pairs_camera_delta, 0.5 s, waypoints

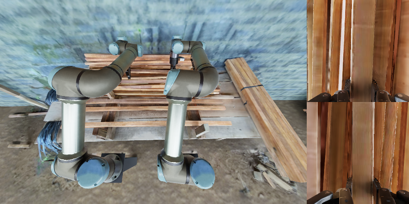R 182 -258 928, 2 75 66, 5 66 -75, 32. L -229 -242 919, 1 75 66, -5 -66 75, 32. Camera 826, 0 -49 -87

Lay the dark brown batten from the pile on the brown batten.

R: position x=+0 y=-12 z=-13 rotation rx=+0.1 ry=+0.1 rz=+0.0 grip=-31 | L: position x=+1 y=-12 z=-13 rotation rx=+0.2 ry=+0.1 rz=+0.0 grip=-32
